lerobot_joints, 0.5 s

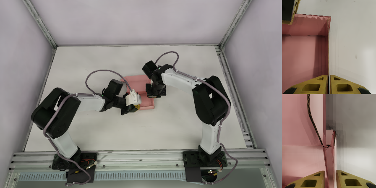R joints 35 113 81 -51 -2 32, 323 -76 47, 9 12 -99, 3 -99 -11, 10. L joints -33 102 44 6 40 38, 261 7 40, 5 -79 -61, -100 -7 2, 1. Camera -112 -5 852, 49 -1 -87, -2 -100 0
{"right_j1.pos": 34.6, "right_j2.pos": 112.5, "right_j3.pos": 81.1, "right_j4.pos": -50.5, "right_j5.pos": -1.9, "right_j6.pos": 32.4, "right_grip.pos": 10, "left_j1.pos": -33.0, "left_j2.pos": 102.1, "left_j3.pos": 43.9, "left_j4.pos": 6.5, "left_j5.pos": 39.7, "left_j6.pos": 37.7, "left_grip.pos": 1}

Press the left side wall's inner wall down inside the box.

{"right_j1.pos": 34.8, "right_j2.pos": 113.3, "right_j3.pos": 81.5, "right_j4.pos": -51.4, "right_j5.pos": 0.0, "right_j6.pos": 32.4, "right_grip.pos": 17, "left_j1.pos": -33.0, "left_j2.pos": 102.1, "left_j3.pos": 43.9, "left_j4.pos": 6.5, "left_j5.pos": 39.7, "left_j6.pos": 37.7, "left_grip.pos": 0}
